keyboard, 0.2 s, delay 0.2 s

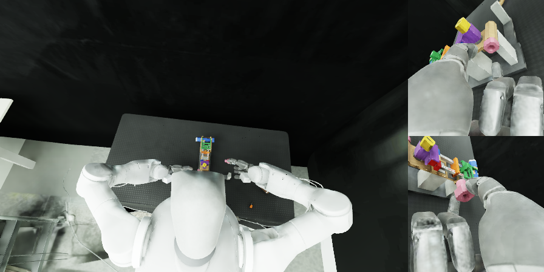R 160 1046 338, -91 19 37, -19 -98 4, 20, tips -40 -83 194, -38 -109 194, -21 -77 97, -3 -80 91, 17 -87 79. L -51 1135 311, 100 3 -6, -3 100 -4, 33, tips -46 79 195, -43 120 195, -20 80 100, 0 82 92, 19 85 84. Camera 1242, 2 90 43, 100 -2 0

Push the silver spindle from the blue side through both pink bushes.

R> a21 r10 s12 k4 j4 x20 L> z2
